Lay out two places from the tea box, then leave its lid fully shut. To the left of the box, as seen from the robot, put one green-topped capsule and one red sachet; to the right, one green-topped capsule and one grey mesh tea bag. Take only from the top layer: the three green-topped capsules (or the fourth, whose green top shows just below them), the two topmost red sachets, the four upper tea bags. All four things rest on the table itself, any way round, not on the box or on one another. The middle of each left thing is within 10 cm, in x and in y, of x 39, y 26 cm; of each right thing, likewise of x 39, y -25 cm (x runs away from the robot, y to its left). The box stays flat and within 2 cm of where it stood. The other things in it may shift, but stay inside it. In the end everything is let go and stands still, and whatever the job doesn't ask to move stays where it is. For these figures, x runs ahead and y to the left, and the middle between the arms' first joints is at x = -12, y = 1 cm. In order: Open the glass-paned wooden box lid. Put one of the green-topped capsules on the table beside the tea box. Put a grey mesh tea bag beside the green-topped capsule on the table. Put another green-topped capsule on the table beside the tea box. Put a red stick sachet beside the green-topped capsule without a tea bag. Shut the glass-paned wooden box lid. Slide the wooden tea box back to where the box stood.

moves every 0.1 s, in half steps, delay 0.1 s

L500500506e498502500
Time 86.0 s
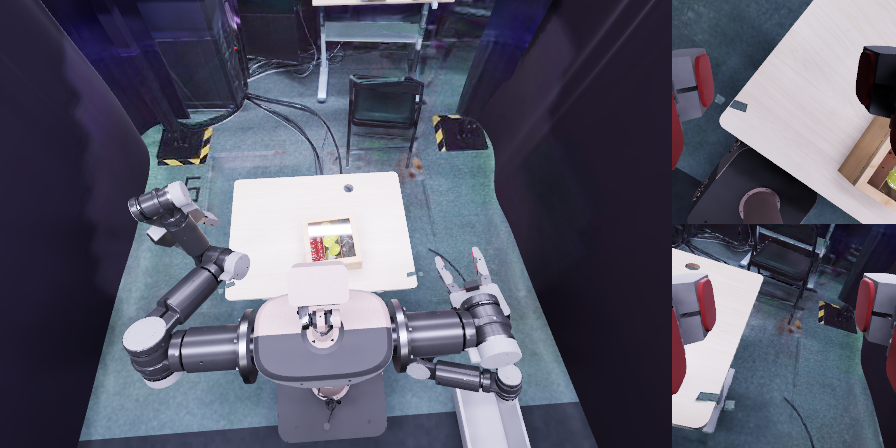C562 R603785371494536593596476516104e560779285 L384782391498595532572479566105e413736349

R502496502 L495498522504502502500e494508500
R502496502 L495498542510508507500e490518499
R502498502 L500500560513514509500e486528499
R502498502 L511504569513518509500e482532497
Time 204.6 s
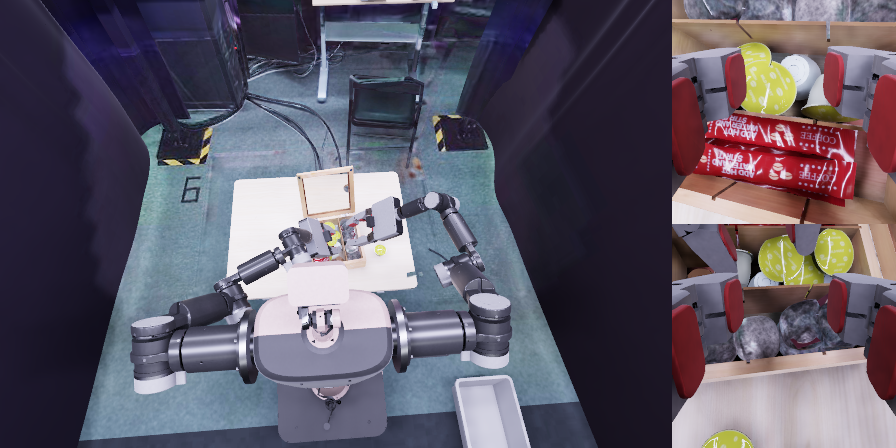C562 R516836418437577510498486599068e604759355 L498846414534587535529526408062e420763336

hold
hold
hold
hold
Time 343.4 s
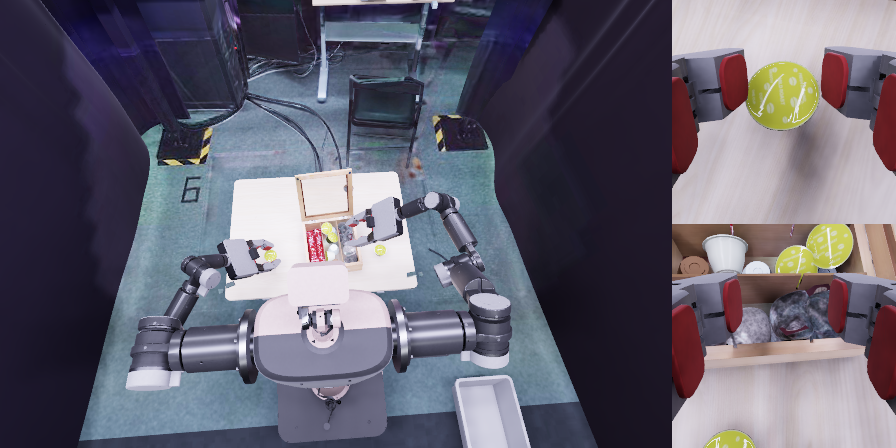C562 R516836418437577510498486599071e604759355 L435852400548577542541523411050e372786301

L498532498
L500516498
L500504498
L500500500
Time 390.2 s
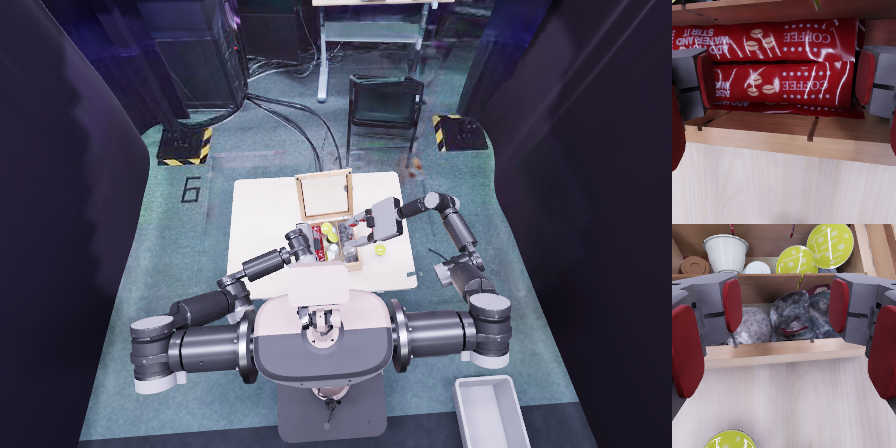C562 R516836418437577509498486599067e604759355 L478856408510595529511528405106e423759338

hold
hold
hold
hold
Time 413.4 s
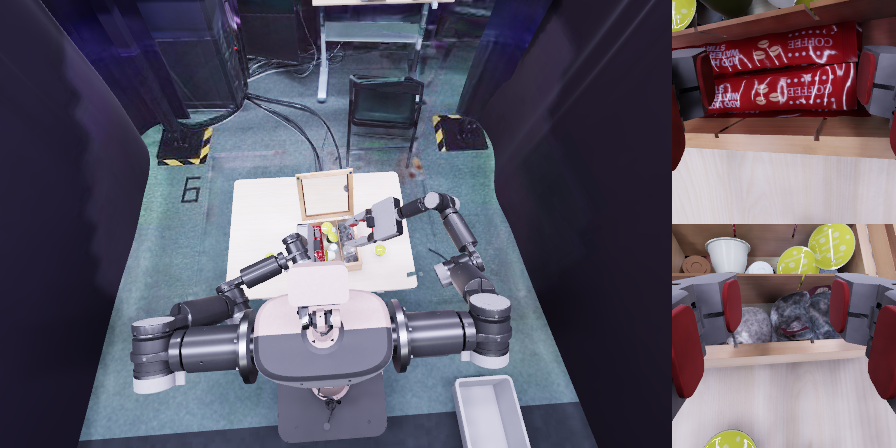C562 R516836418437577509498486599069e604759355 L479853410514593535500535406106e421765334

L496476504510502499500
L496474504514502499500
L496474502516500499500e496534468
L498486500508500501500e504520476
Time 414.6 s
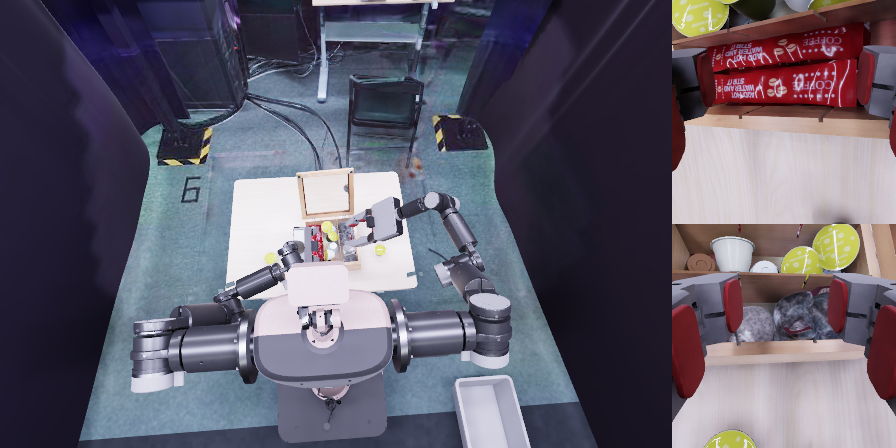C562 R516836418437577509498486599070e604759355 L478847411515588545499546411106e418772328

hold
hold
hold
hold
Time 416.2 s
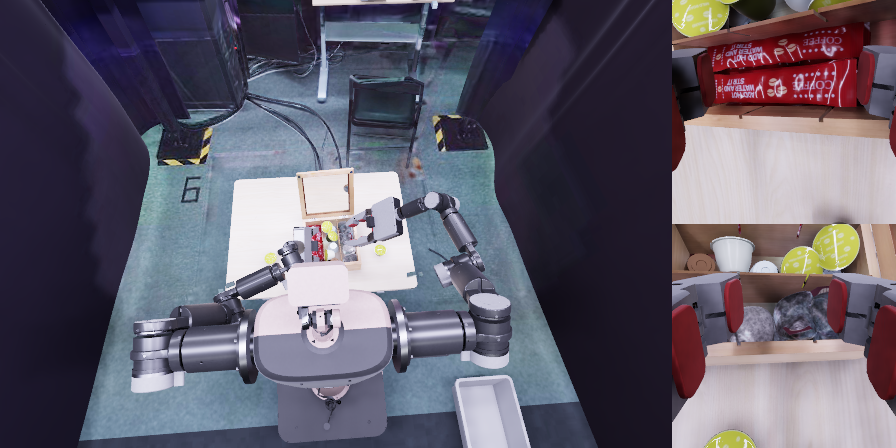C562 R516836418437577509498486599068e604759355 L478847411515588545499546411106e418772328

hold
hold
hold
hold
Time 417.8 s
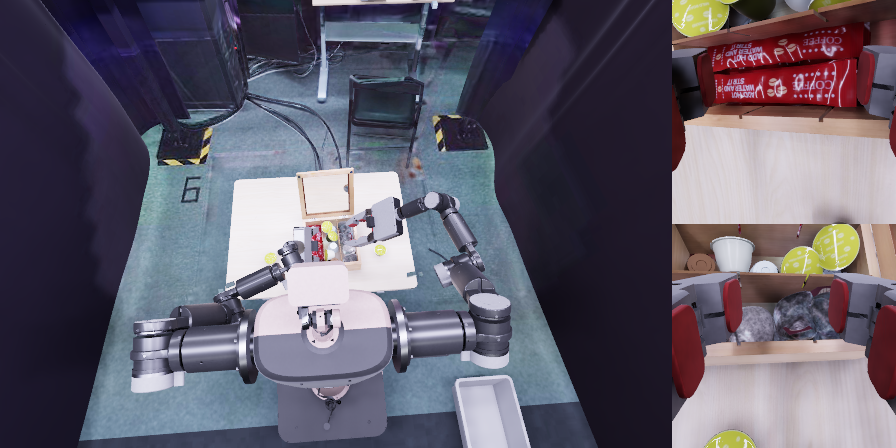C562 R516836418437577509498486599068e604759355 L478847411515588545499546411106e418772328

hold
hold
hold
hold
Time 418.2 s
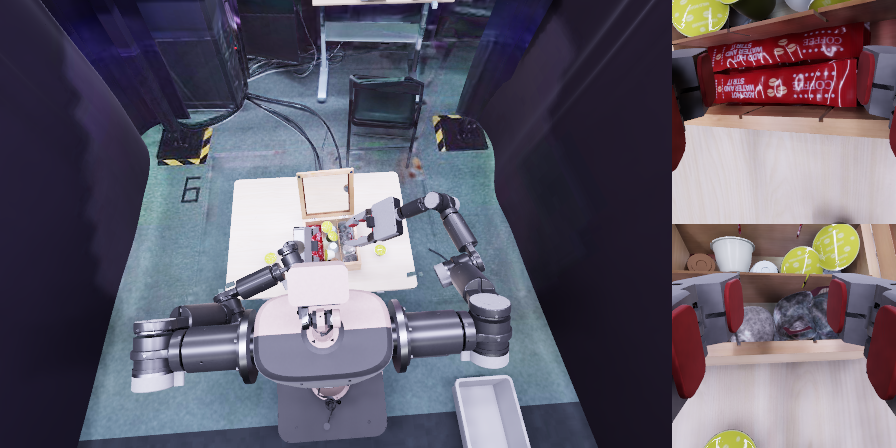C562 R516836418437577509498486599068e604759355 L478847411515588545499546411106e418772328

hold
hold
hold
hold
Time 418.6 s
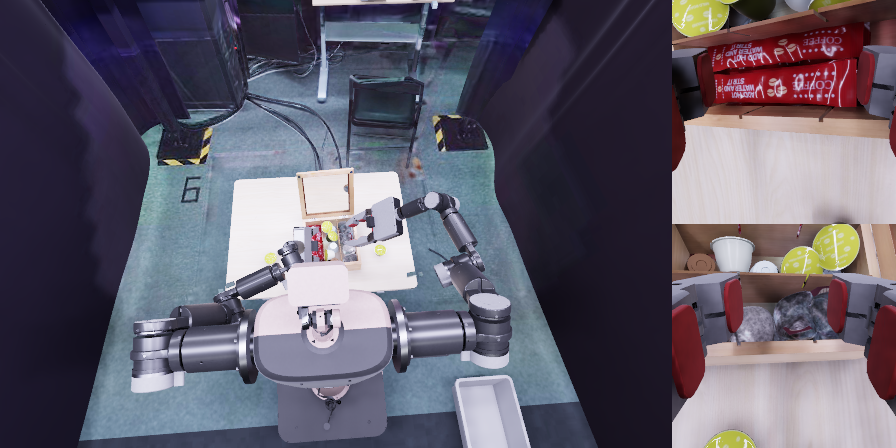C562 R516836418437577509498486599069e604759355 L478847411515588545499546411106e418772328

hold
hold
hold
hold
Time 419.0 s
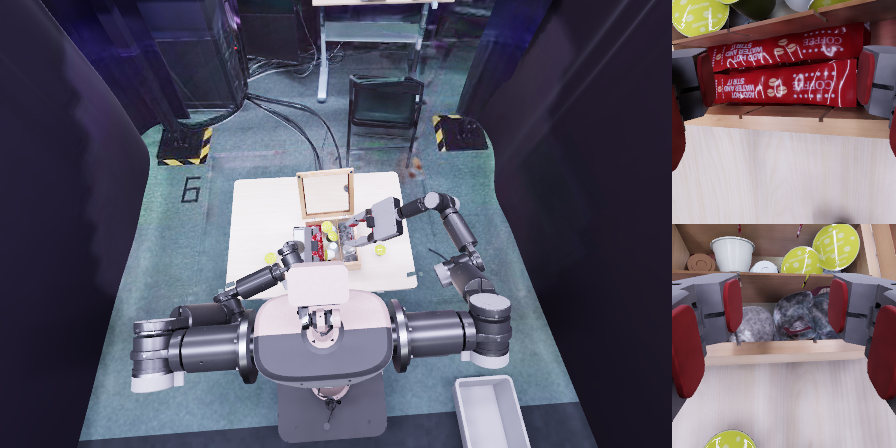C562 R516836418437577509498486599070e604759355 L478847411515588545499546411106e418772328

hold
hold
hold
hold
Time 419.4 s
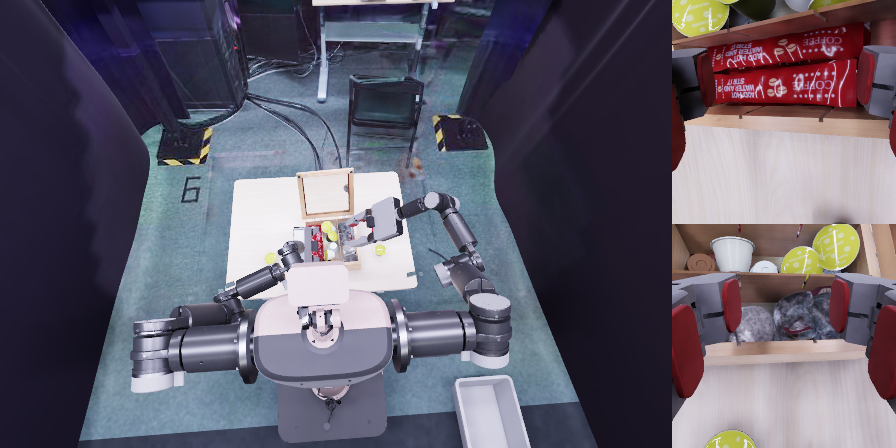C562 R516836418437577509498486599070e604759355 L478847411515588545499546411106e418772328

hold
hold
hold
hold
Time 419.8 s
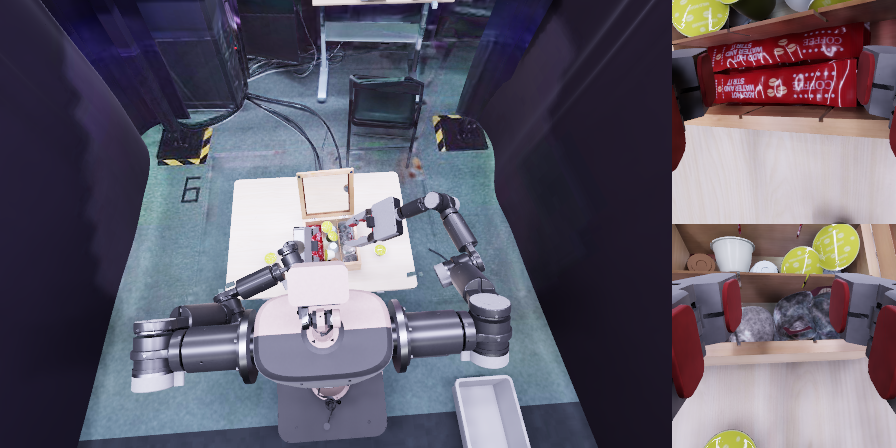C562 R516836418437577509498486599070e604759355 L478847411515588545499546411106e418772328

hold
hold
hold
hold
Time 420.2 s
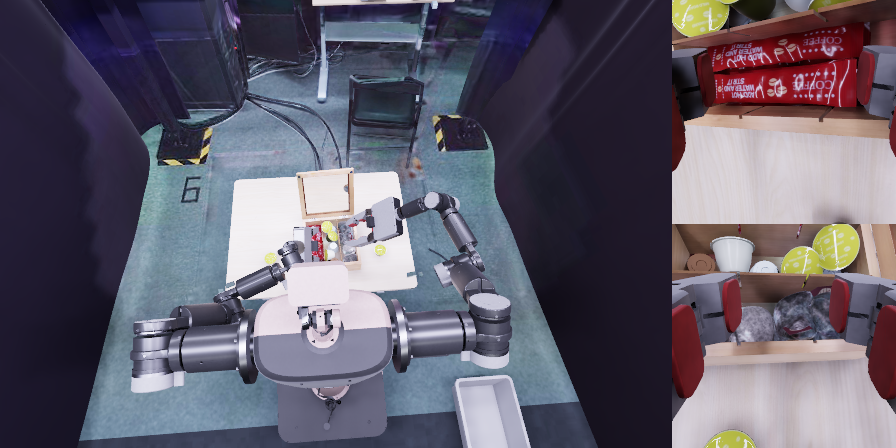C562 R516836418437577509498486599068e604759355 L478847411515588545499546411106e418772328

hold
hold
hold
hold
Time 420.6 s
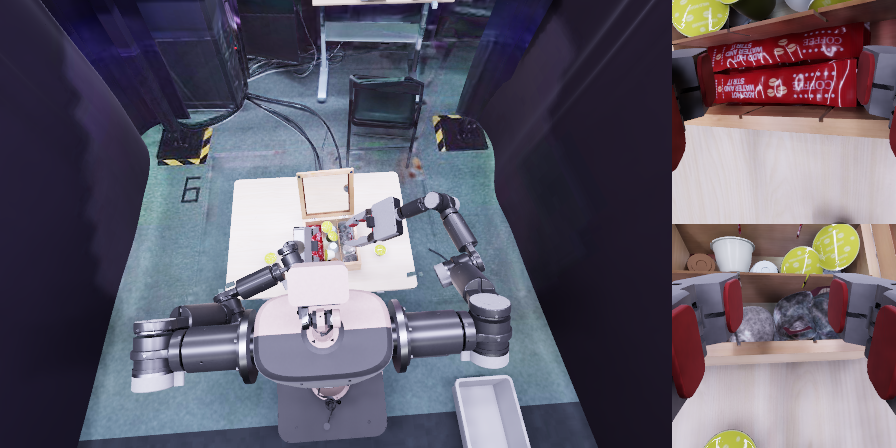C562 R516836418437577509498486599068e604759355 L478847411515588545499546411106e418772328

hold
hold
hold
hold
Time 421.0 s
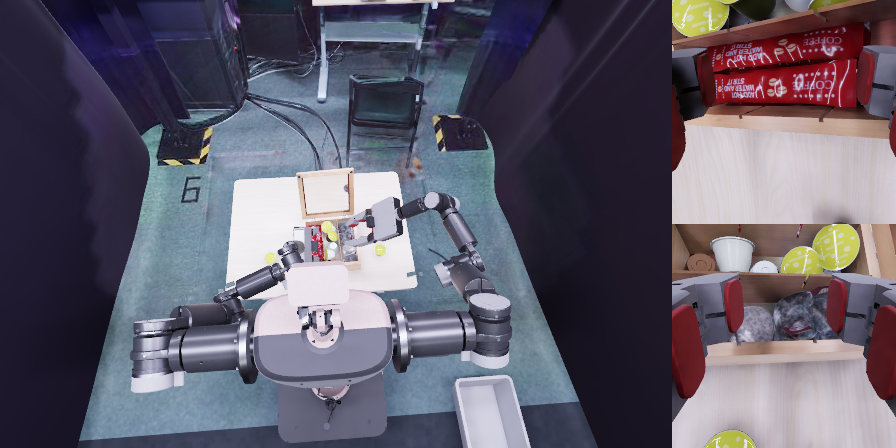C562 R516836418437577509498486599071e604759355 L478847411515588545499546411106e418772328

hold
hold
hold
hold
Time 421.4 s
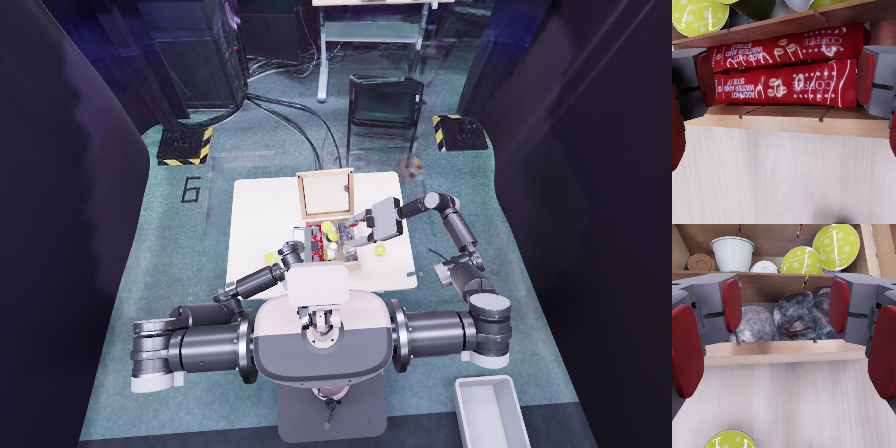C562 R516836418437577509498486599071e604759355 L478847411515588545499546411106e418772328

hold
hold
hold
hold
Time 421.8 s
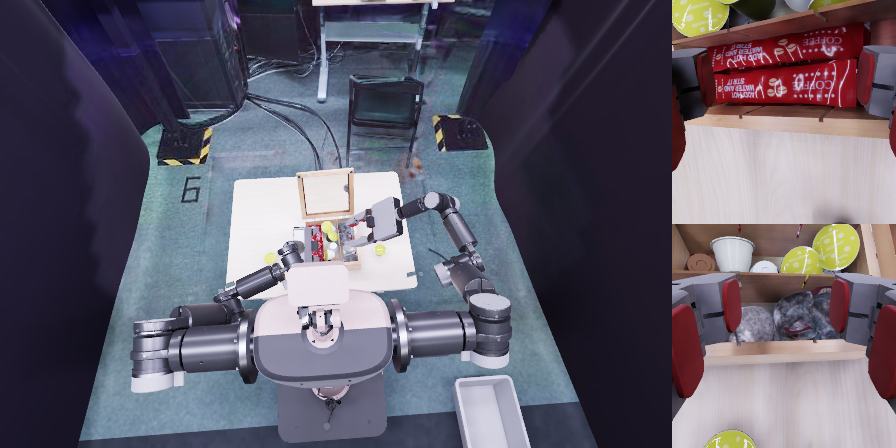C562 R516836418437577509498486599070e604759355 L478847411515588545499546411106e418772328

hold
hold
hold
hold
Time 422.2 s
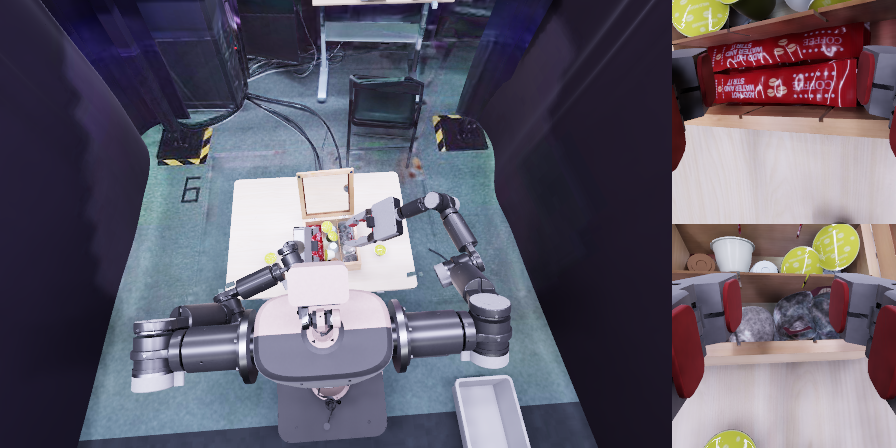C562 R516836418437577509498486599069e604759355 L478847411515588545499546411106e418772328

hold
hold
hold
hold
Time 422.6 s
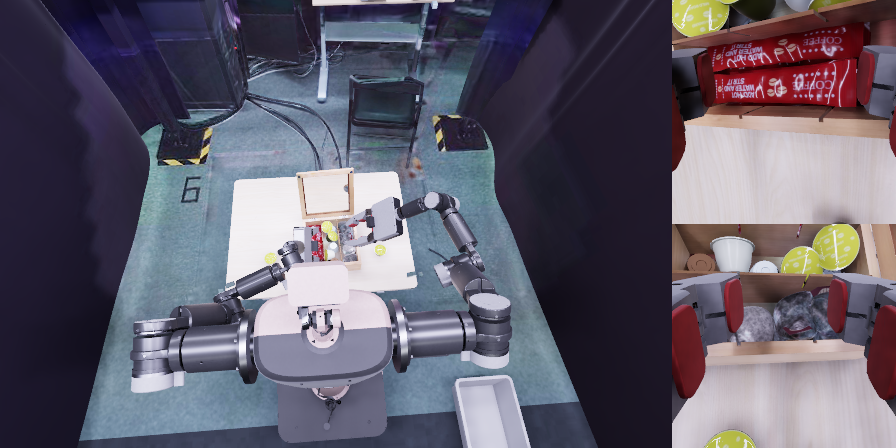C562 R516836418437577509498486599068e604759355 L478847411515588545499546411106e418772328

hold
hold
hold
hold
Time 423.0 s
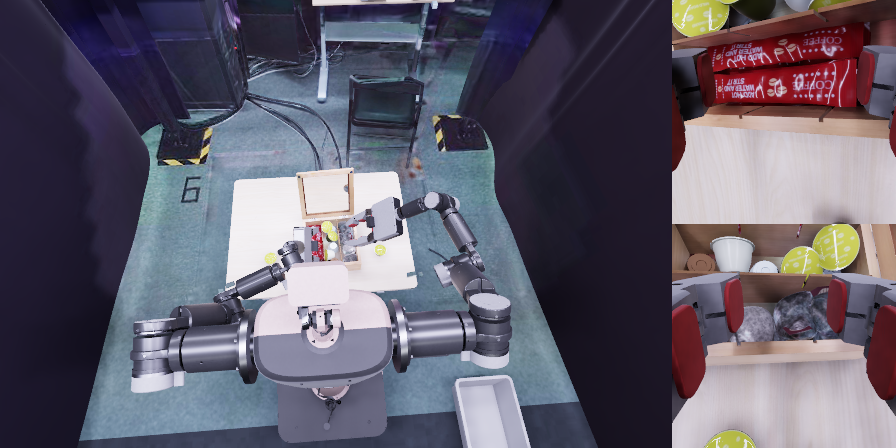C562 R516836418437577509498486599069e604759355 L478847411515588545499546411106e418772328

hold
hold
hold
hold
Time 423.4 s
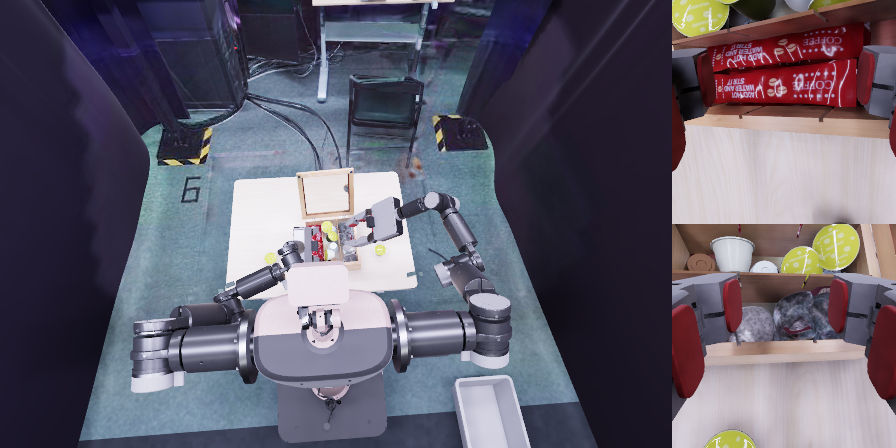C562 R516836418437577509498486599070e604759355 L478847411515588545499546411106e418772328

hold
hold
hold
hold
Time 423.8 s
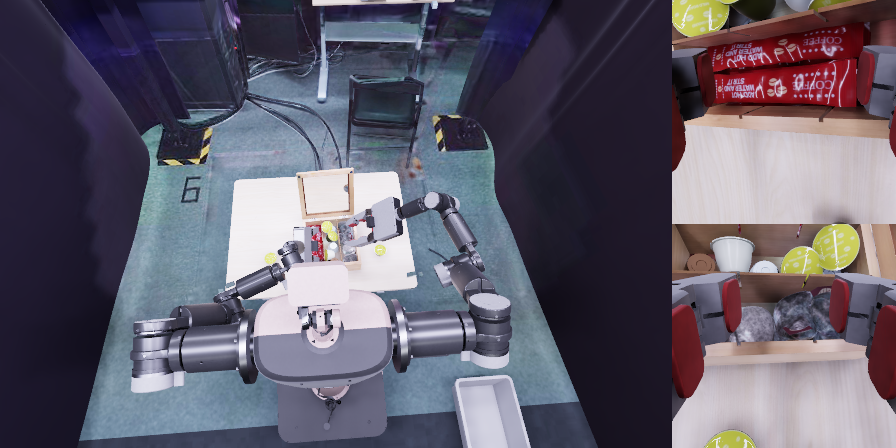C562 R516836418437577509498486599071e604759355 L478847411515588545499546411106e418772328

hold
hold
hold
hold
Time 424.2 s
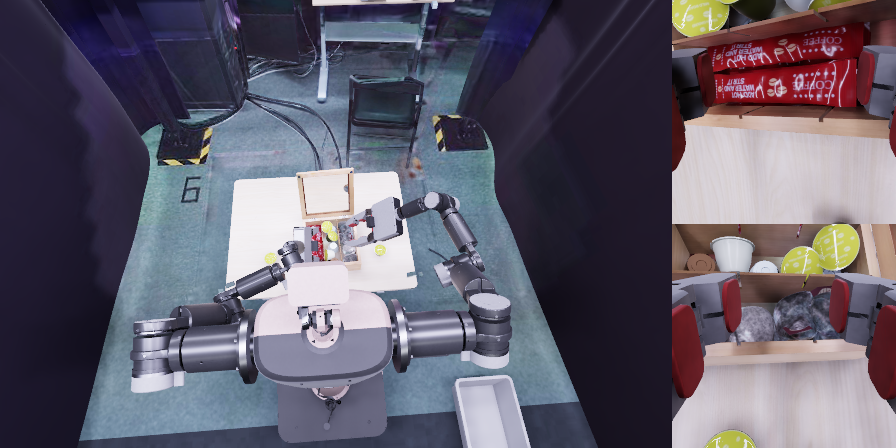C562 R516836418437577509498486599069e604759355 L478847411515588545499546411106e418772328

hold
hold
hold
hold
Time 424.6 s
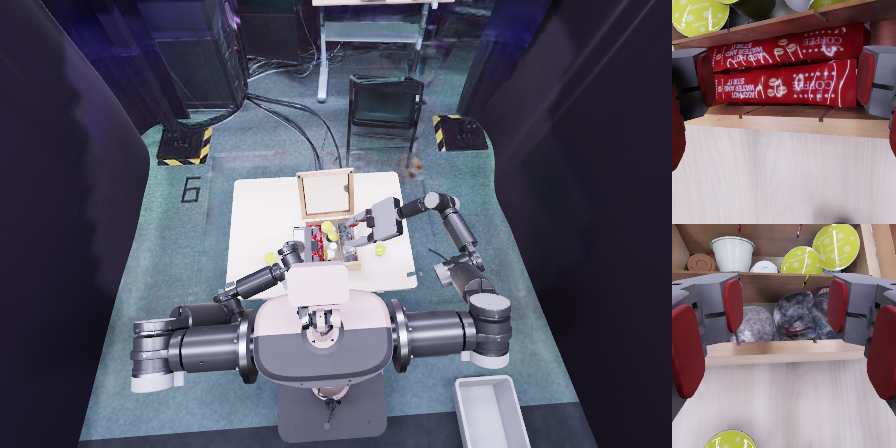C562 R516836418437577509498486599068e604759355 L478847411515588545499546411106e418772328

hold
hold
hold
hold
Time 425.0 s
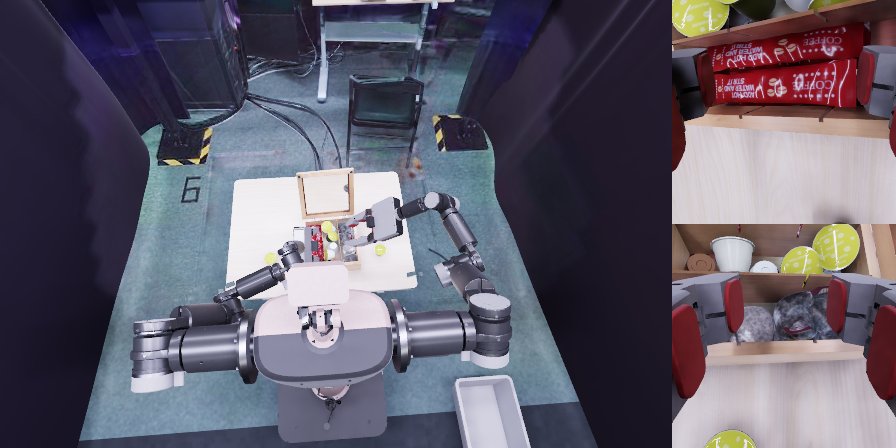C562 R516836418437577509498486599071e604759355 L478847411515588545499546411106e418772328

hold
hold
hold
hold
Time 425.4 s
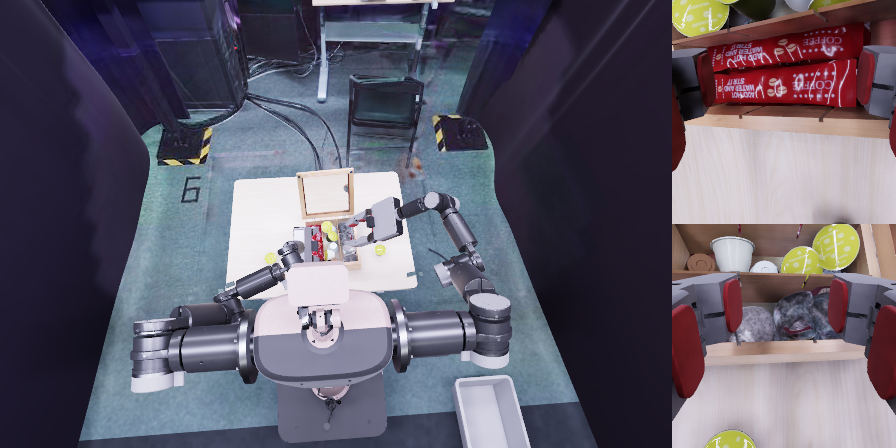C562 R516836418437577509498486599070e604759355 L478847411515588545499546411106e418772328

hold
hold
hold
hold
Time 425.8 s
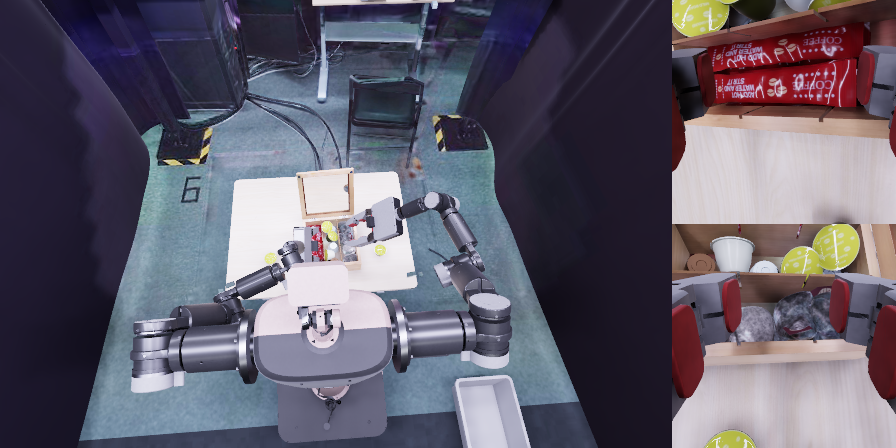C562 R516836418437577509498486599070e604759355 L478847411515588545499546411106e418772328

hold
hold
hold
hold
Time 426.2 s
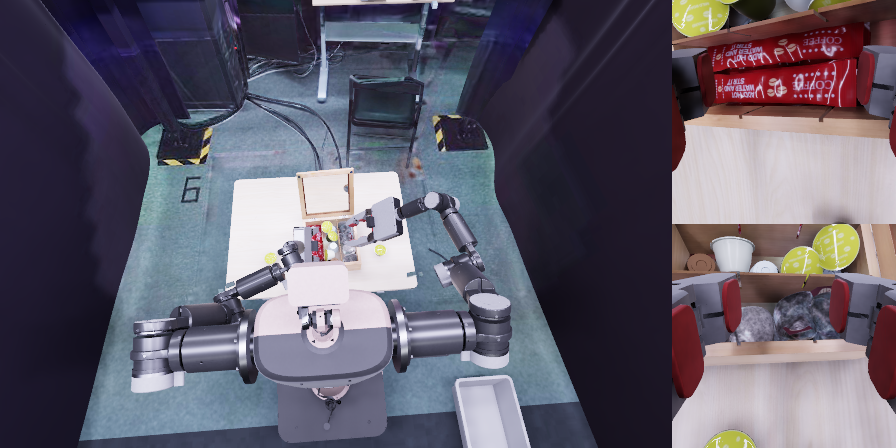C562 R516836418437577509498486599069e604759355 L478847411515588545499546411106e418772328

hold
hold
hold
hold
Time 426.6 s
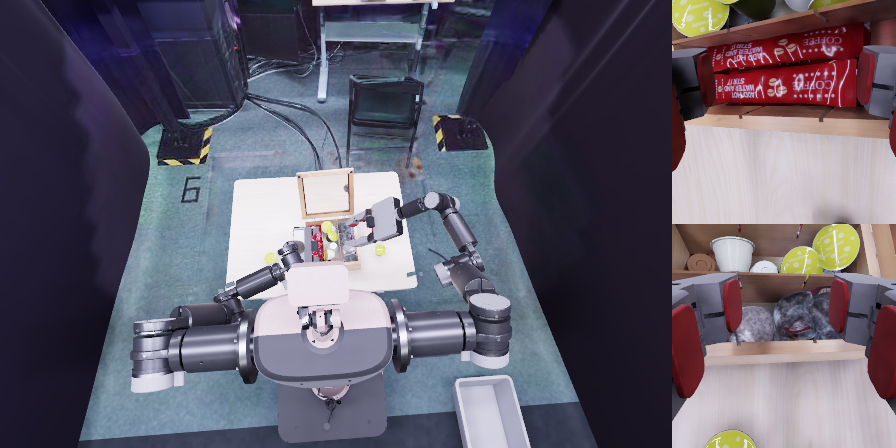C562 R516836418437577509498486599067e604759355 L478847411515588545499546411106e417773328

L500486502510500501500
L500472504518502499500
L500470502520502499500
L498470504522500499500e501534450
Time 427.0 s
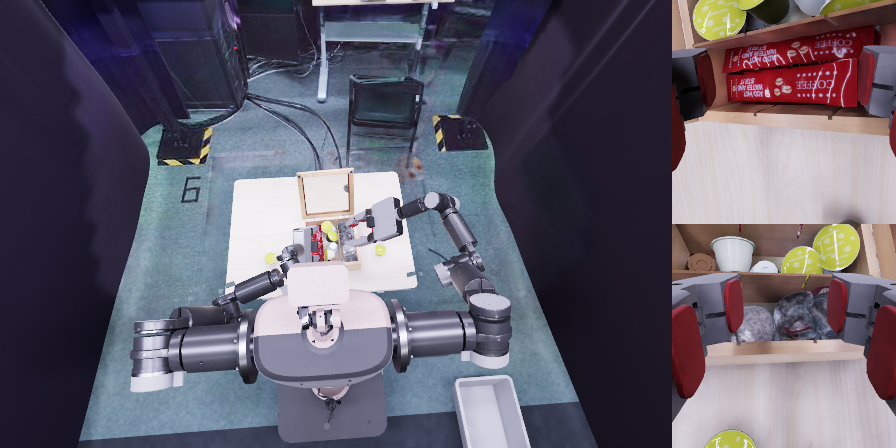C562 R516836418437577509498486599068e604759355 L478843412515584552499553415106e416776325

L498472504522502499500e504538440
L496474500520500497500
L496472502520500497500
L494474504522500497500
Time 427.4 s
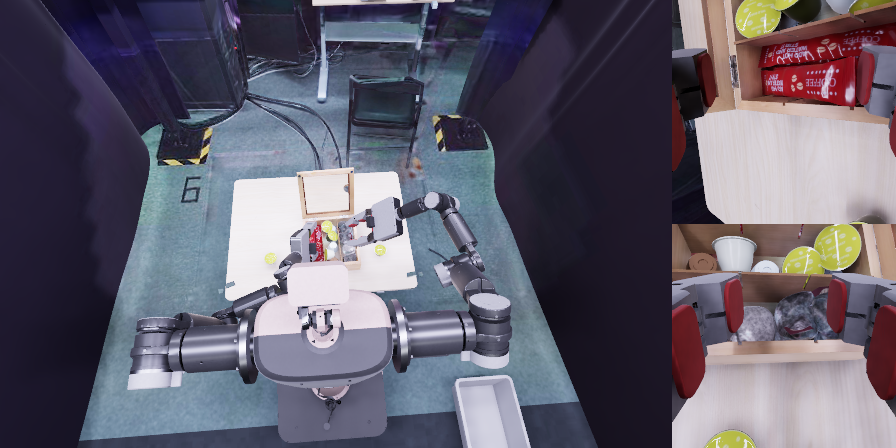C562 R516836418437577509498486599069e604759355 L476836413516574565500566425106e415782315

L494474504522498495500e498528434
L492476501520498497500
L492474503518500497500
L494474506518500497500
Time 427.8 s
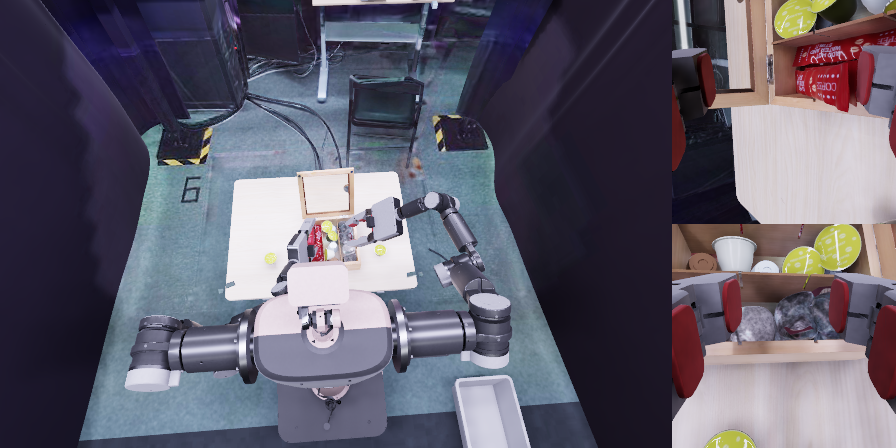C562 R516836418437577509498486599070e604759355 L475829415517562577502578437106e413787304

L496486504510500499500e500508468
Le509502481
L498504498
hold
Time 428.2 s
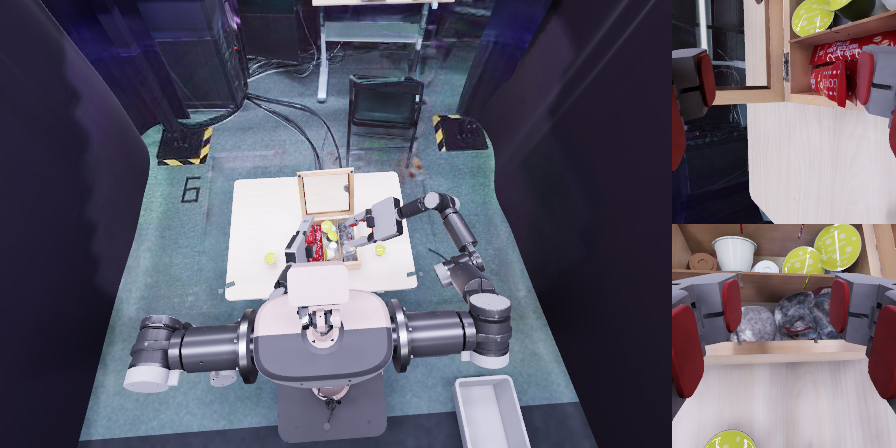C562 R516836418437577509498486599070e604759355 L475827415518557581502582442106e412789299

hold
hold
hold
hold
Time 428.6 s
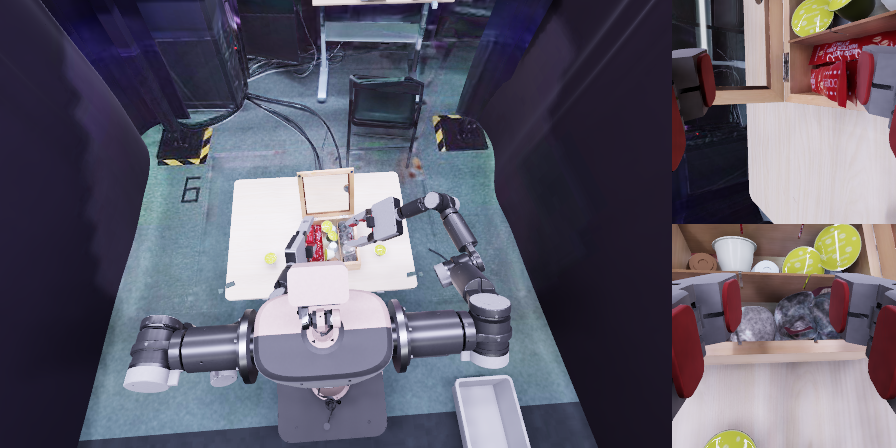C562 R516836418437577509498486599069e604759355 L475827415518557581502582442106e412789298

hold
hold
hold
hold
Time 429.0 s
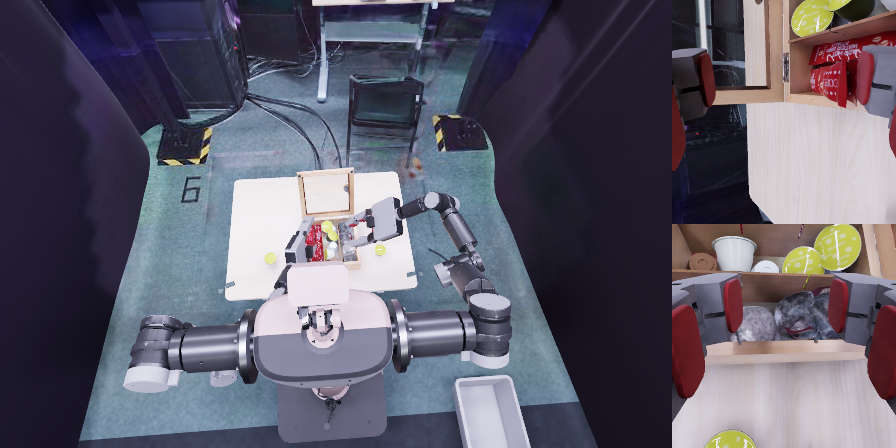C562 R516836418437577509498486599068e604759355 L475827415518557581502582442106e412789298

hold
hold
hold
hold
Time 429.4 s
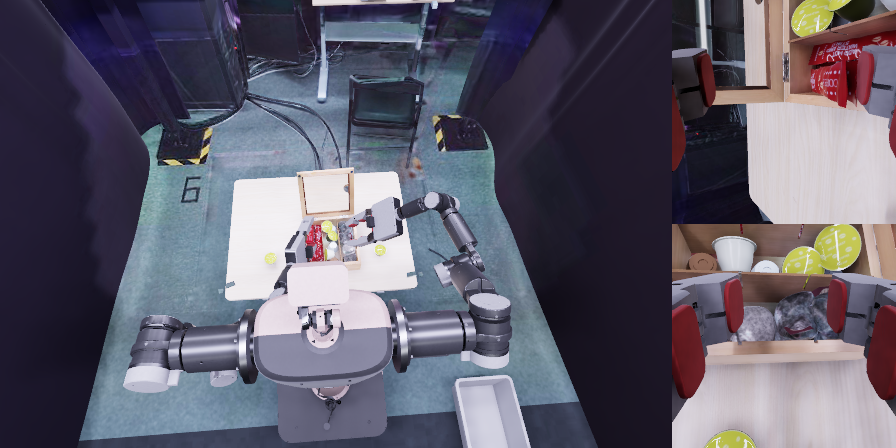C562 R516836418437577509498486599069e604759355 L475827415518557581502582442106e412789298

hold
hold
hold
hold
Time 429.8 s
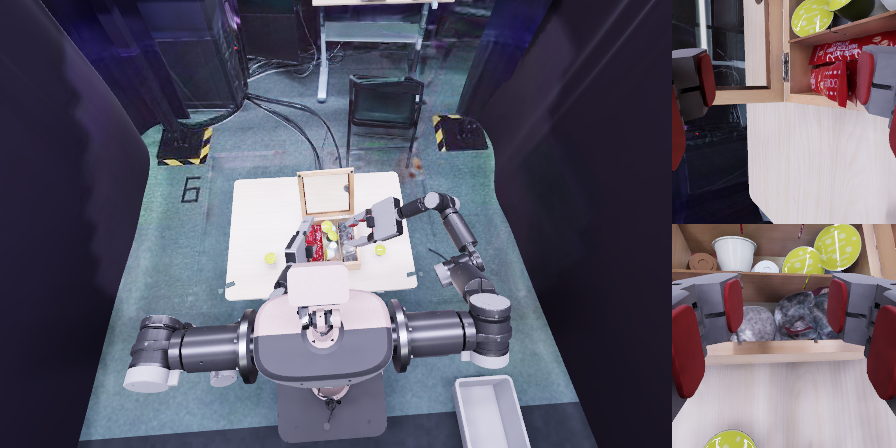C562 R516836418437577509498486599071e604759355 L475827415518557581502582442106e412789298

hold
hold
hold
hold
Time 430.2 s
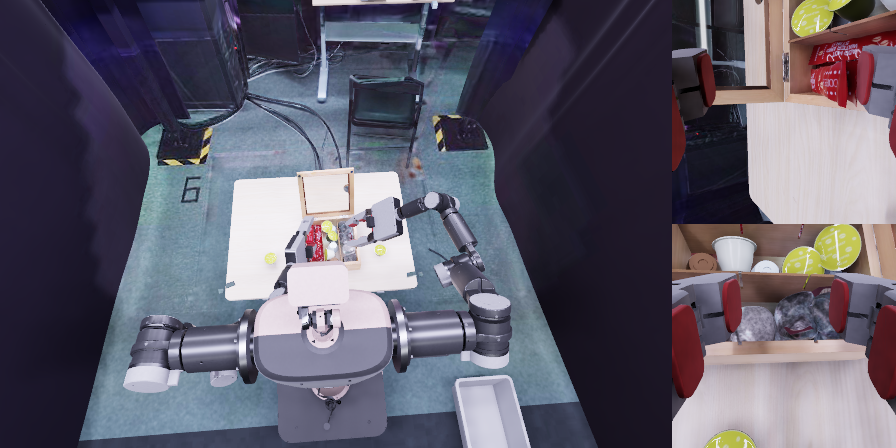C562 R516836418437577509498486599070e604759355 L475827415518557581502582442106e412789298

hold
hold
hold
hold
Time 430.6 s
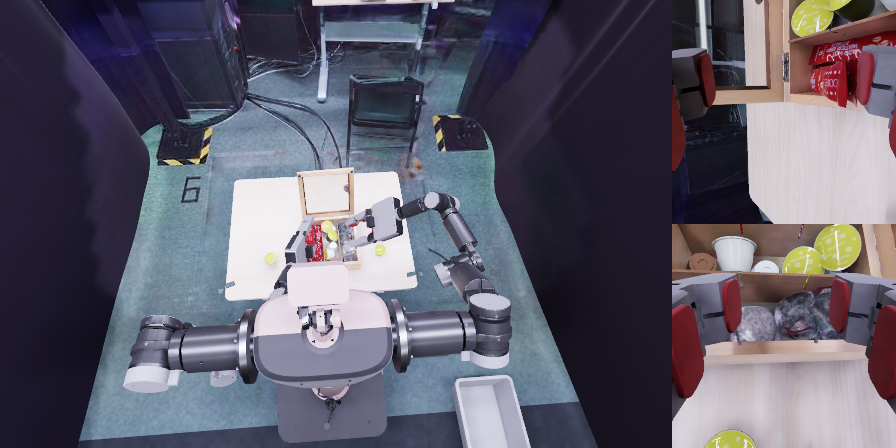C562 R516836418437577509498486599070e604759355 L475827415518557581502582442106e412789298

hold
hold
hold
hold
